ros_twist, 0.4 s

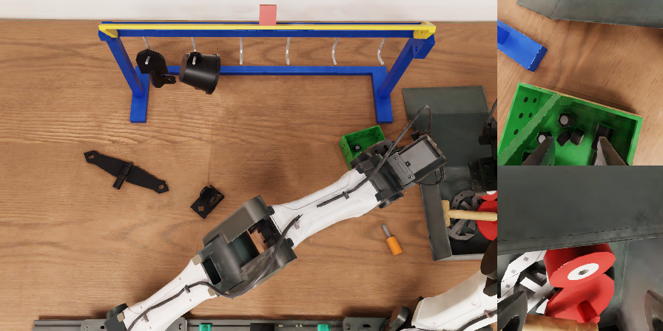R 289 -479 85, 0 -25 -97, 3 -97 25, 77. L 347 -262 85, 55 -33 -77, -78 -53 -33, 27. Camera 42 35 898, 34 -1 -94, 0 -100 0

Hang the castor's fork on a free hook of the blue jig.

right_twist: {linear: {x: 0.000, y: 0.000, z: 0.000}, angular: {x: 0.00, y: 0.00, z: 0.00}}
right_gripper: {position: 0.078}
left_twist: {linear: {x: -0.005, y: 0.001, z: 0.020}, angular: {x: -0.01, y: -0.01, z: 0.00}}
left_gripper: {position: 0.027}
